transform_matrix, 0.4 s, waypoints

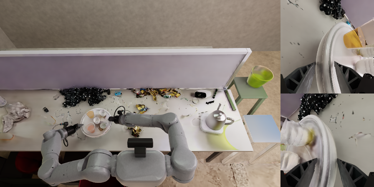R 434 257 94, 30 72 -63, 18 -69 -70, 35. L 374 481 96, 62 -48 -63, 18 -68 71, 33. Camera -171 -14 1333, 57 2 -82, 1 -100 -2
right matrix: 0.936 0.178 0.303 0.434 -0.100 -0.691 0.716 0.257 0.337 -0.701 -0.629 0.094; gripper: 0.035
left matrix: 0.766 0.185 0.615 0.374 0.550 -0.684 -0.479 0.481 0.332 0.705 -0.626 0.096; gripper: 0.033

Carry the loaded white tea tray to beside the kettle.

right matrix: 0.923 0.111 0.370 0.421 -0.193 -0.696 0.692 0.139 0.334 -0.710 -0.620 0.122; gripper: 0.000
left matrix: 0.820 0.113 0.560 0.386 0.466 -0.701 -0.540 0.365 0.332 0.704 -0.628 0.124; gripper: 0.000
